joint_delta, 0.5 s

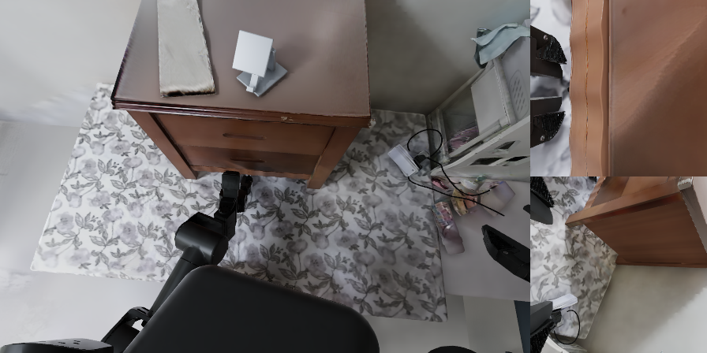R joints 49 -30 -87 -147 -49 63 55, 265 -432 433, 73 33 -60, 42 -91 2, 82. L joints 5 8 -23 -95 17 30 21, 452 95 21, 76 -6 -65, -8 -100 0, 22. Camera 163 -2 931, 31 1 -95, 3 -100 0

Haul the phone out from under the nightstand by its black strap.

L456524458537563478550499
